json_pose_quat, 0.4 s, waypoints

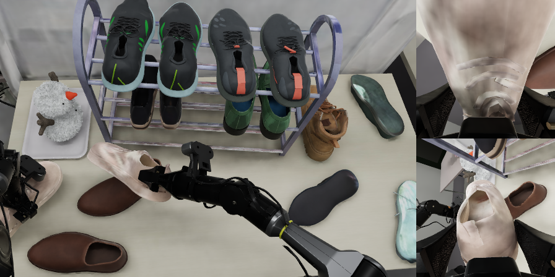R 271 42 267, 39 73 -57, 7 -64 -77, 86. L 260 432 95, -21 25 -95, -60 -79 -8, 84. Camera -3 6 1046, 43 -10 -90, -5 -99 9
{"right": {"position": [0.271, 0.042, 0.267], "rotation": [0.422, -0.884, 0.051, -0.194], "gripper": 0.086}, "left": {"position": [0.260, 0.432, 0.095], "rotation": [0.087, -0.937, 0.309, 0.139], "gripper": 0.084}}

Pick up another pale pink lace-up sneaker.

{"right": {"gripper": 0.046}, "left": {"position": [0.264, 0.431, 0.114], "rotation": [0.095, -0.935, 0.316, 0.128], "gripper": 0.043}}
